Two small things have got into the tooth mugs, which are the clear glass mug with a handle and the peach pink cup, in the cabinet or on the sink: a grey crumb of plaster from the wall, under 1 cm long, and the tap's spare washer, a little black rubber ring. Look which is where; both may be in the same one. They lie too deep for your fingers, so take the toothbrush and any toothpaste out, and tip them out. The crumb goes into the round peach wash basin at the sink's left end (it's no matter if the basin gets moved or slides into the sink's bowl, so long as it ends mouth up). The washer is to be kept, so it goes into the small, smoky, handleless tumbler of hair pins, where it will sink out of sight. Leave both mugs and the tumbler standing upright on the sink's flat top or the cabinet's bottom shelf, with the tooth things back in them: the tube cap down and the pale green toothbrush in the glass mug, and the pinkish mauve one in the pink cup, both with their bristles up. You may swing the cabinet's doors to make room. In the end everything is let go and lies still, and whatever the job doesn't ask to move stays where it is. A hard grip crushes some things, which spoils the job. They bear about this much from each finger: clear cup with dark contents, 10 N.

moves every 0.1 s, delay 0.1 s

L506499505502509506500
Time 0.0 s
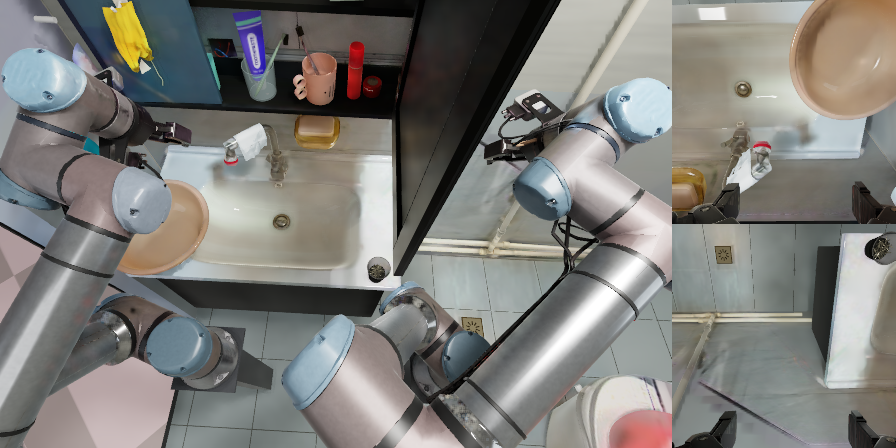C562 R593647365500589546400497507087 L413646376503588547400499507088

L512498510504518513500
L521497518508533523500
L529495524510544532500
L535494529512553538500
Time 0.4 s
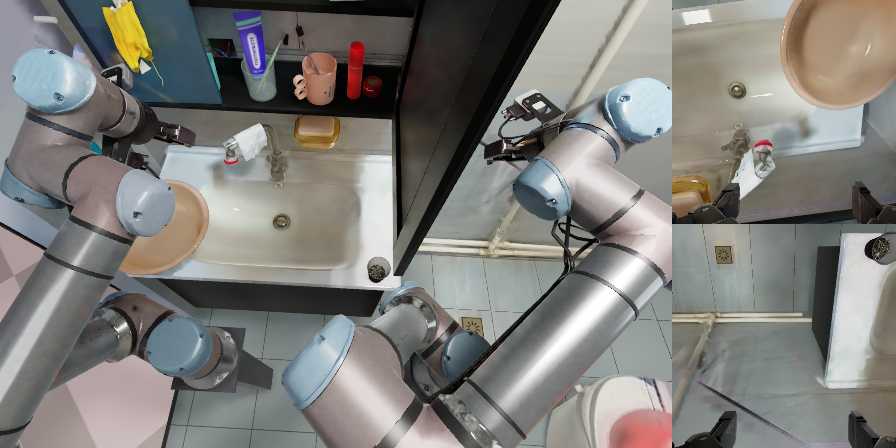C562 R593647365500589546400497507087 L416646378501587549403490521088

L539493532514559542500
L541493534514561544500
L542494534514562544500
L542494535514561545500
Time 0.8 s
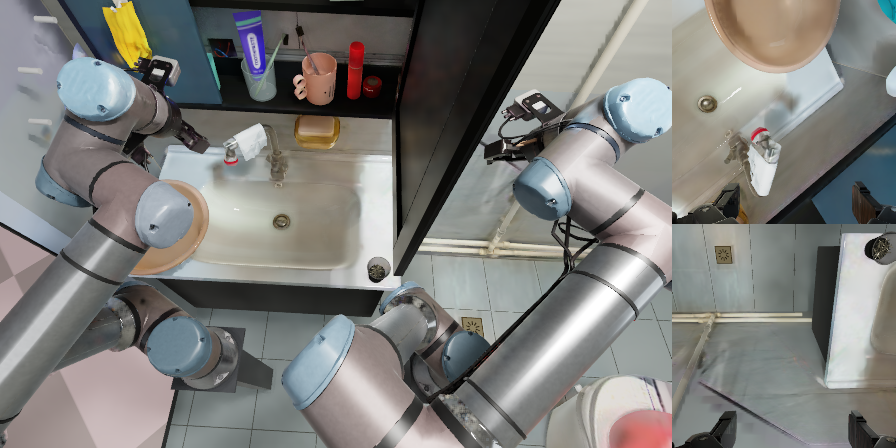C562 R593647365500589546400497507087 L424645385498581558431457558088

L542494535514561545500
L540495536514559546500
L539496538513558548500
L537497542513555551500
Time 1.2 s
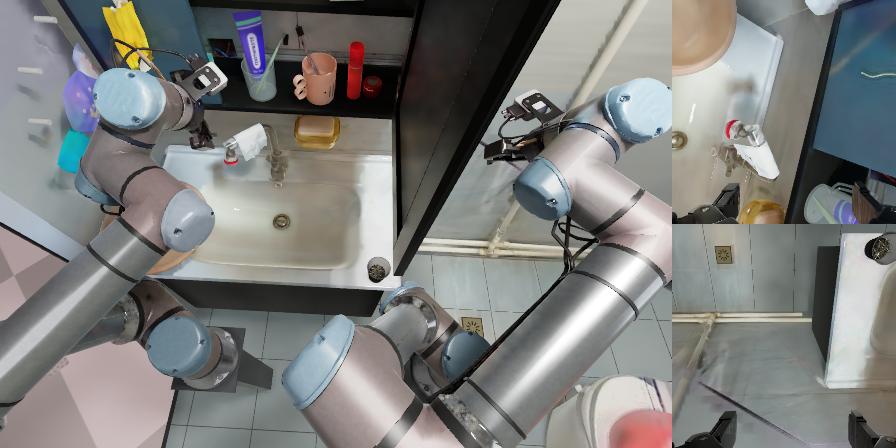C562 R593647365500589546400497507087 L435643395502573568496432573088

L535498545513553553500
L534499547514552554500
L533500548514551555500
L532500549515550556500
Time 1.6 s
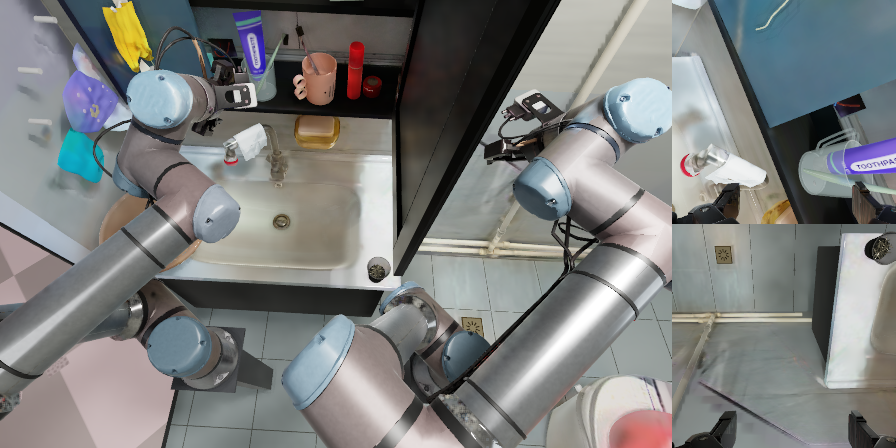C562 R593647365500589546400497506087 L442642405503567574549434558088

L531501549515550556500
L528502549515547556500
L524503548515544555500
L519504541514537547500
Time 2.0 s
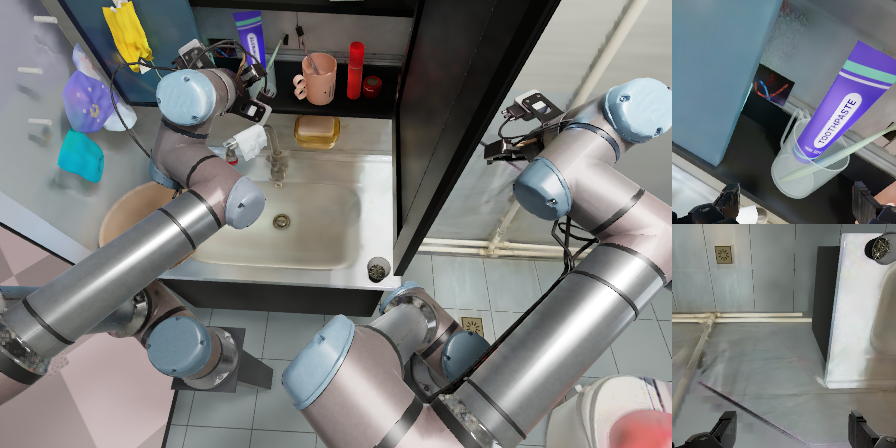C562 R593647365500589546400497506087 L451643418506559580594469516088

L514504535513530540500
L508503523509519526500
L503502513505510514500
L501502506503504507500
